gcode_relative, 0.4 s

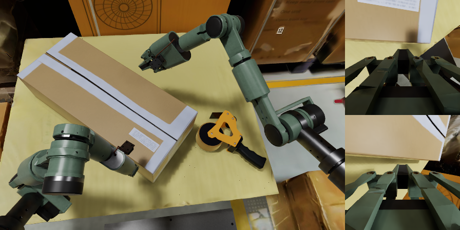R 683 61 180, 28 56 -78, 49 62 62, 0. L 323 127 168, 5 -19 -98, -62 -78 12, 0. Camera 148 67 860, 43 -11 -89, -12 -99 7

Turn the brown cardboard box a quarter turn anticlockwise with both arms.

T1 G91 G1 X-43.1 Y-32.5 Z16.1 A0.8 B6.5 C-12.9 S0.0
T2 G91 G1 X71.1 Y59.5 Z13.0 A-3.3 B1.2 C9.6 S0.0
